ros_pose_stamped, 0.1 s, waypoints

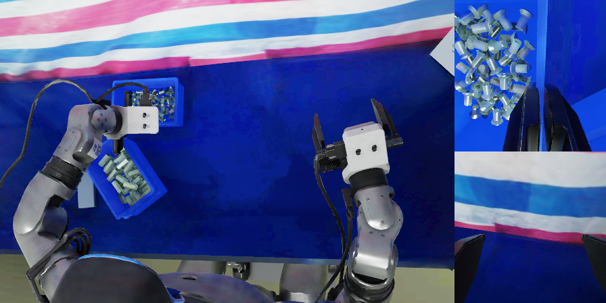R 297 -202 206, 92 27 -29, 27 -96 -4, 82. L 309 200 42, 11 -17 -98, -99 -2 -11, 3. Camera 160 -190 885, 11 24 -96, 4 -97 -24
right_pose: {position: {x: 0.2974, y: -0.2021, z: 0.2058}, orientation: {x: -0.799, y: -0.097, z: -0.586, w: 0.097}}
right_gripper: {position: 0.0818}
left_pose: {position: {x: 0.3086, y: 0.2004, z: 0.0421}, orientation: {x: 0.708, y: -0.699, z: 0.099, w: 0.022}}
left_gripper: {position: 0.0029}

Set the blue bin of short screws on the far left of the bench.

left_pose: {position: {x: 0.3035, y: 0.1994, z: 0.0370}, orientation: {x: 0.703, y: -0.705, z: 0.088, w: 0.014}}
left_gripper: {position: 0.0218}
